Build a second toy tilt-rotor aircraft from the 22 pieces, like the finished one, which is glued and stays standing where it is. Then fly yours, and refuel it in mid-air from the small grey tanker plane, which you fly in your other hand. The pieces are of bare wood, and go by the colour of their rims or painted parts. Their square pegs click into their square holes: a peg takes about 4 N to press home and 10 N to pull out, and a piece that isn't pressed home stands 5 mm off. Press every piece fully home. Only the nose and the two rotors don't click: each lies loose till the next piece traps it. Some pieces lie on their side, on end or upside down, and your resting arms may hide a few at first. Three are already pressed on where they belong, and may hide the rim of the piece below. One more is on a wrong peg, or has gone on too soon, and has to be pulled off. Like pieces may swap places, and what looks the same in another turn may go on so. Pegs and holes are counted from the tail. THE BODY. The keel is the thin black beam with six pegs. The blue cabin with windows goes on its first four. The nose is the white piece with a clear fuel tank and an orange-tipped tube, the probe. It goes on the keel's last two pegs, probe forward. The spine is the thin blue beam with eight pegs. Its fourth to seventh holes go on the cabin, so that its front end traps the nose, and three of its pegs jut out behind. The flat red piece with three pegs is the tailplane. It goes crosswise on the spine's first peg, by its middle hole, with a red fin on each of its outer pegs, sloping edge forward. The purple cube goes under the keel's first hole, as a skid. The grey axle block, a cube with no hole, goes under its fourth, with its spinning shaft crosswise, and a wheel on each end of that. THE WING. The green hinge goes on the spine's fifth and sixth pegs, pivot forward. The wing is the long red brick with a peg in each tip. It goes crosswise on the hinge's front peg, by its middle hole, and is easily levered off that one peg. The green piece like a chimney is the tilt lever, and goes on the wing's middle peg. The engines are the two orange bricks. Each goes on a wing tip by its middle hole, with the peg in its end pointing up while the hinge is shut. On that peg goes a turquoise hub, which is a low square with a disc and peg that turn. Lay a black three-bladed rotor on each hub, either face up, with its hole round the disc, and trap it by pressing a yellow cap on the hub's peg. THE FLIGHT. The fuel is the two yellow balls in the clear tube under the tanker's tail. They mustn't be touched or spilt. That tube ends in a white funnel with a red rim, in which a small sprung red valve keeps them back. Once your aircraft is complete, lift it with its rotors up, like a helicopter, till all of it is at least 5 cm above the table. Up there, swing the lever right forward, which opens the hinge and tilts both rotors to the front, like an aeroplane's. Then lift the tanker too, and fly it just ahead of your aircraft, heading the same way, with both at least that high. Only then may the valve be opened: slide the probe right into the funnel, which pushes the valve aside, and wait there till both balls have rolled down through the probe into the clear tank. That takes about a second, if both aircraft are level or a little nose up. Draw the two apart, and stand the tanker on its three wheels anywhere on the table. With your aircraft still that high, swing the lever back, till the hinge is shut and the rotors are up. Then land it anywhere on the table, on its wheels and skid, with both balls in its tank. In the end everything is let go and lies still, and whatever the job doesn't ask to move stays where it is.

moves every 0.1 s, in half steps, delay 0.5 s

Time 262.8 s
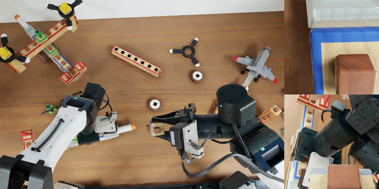C569 R506642288405531505487449585031 L452709296480598496524501403057

L496508489
L499504496
hold
hold
hold
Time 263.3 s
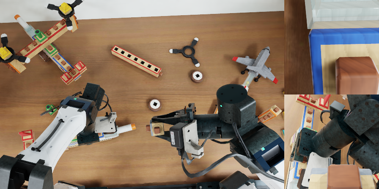C569 R506642288405531505487449585031 L451710295480598495524500403057

L500500500500500500460
L500500500500500500460
L500500500500500500464
L500500500500500500469
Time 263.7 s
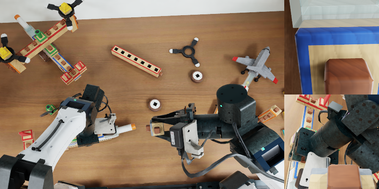C569 R506642288405531505487449585031 L451711295480598495525500403057

L500500500500500500469
L500500500500500500469
hold
hold
